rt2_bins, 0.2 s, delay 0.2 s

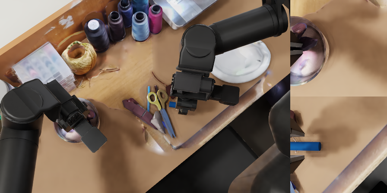R 258 -31 42, 0 0 -100, -68 74 -1, 33. L 403 246 87, 0 0 -100, -9 100 0, 6. Camera 152 205 965, 21 -17 -96, -63 -78 0

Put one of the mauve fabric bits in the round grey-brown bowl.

0 128 129 126 128 128 128 176 128 128 125 128 128 128 255
